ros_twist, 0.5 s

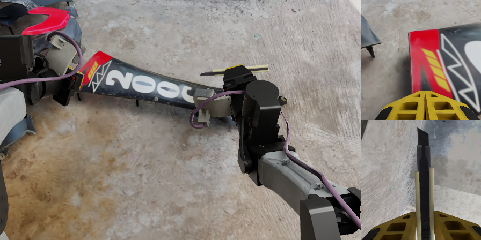R 439 -180 147, 94 6 -34, 30 31 90, 15. L 473 169 82, 58 -47 -66, -59 -81 5, 0. Camera 4 11 856, 42 -9 -91, -4 -100 8

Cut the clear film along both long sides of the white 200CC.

right_twist: {linear: {x: 0.042, y: 0.113, z: 0.010}, angular: {x: 0.03, y: 0.13, z: 0.11}}
right_gripper: {position: 0.000}
left_twist: {linear: {x: 0.000, y: 0.000, z: 0.000}, angular: {x: 0.00, y: 0.00, z: 0.00}}
left_gripper: {position: 0.000}
